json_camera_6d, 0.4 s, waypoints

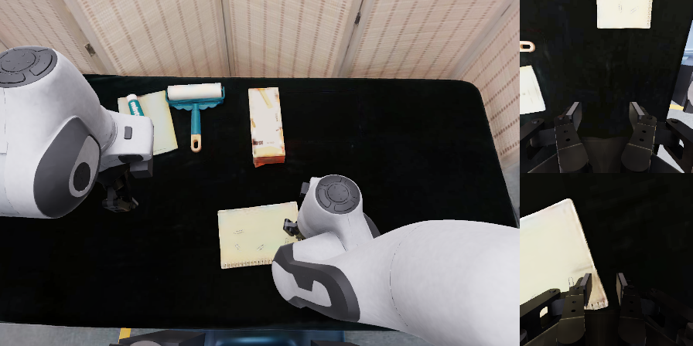R 118 158 821, -1 38 92, 98 20 -7, 30. L -244 26 635, -1 41 91, 10 91 -41, 55. Camera 867, -1 -38 -92
{"right": {"position": [0.118, 0.158, 0.821], "rotation": [0.214, -0.902, 0.375, 0.977, 0.201, -0.075], "gripper": 0.030}, "left": {"position": [-0.244, 0.026, 0.635], "rotation": [0.995, -0.090, 0.052, 0.103, 0.905, -0.412], "gripper": 0.055}}

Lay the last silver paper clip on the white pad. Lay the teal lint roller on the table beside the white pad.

{"right": {"position": [0.284, 0.162, 0.801], "rotation": [0.243, -0.898, 0.367, 0.970, 0.224, -0.094], "gripper": 0.030}, "left": {"position": [-0.226, -0.069, 0.737], "rotation": [0.807, -0.535, 0.250, 0.590, 0.733, -0.339], "gripper": 0.055}}
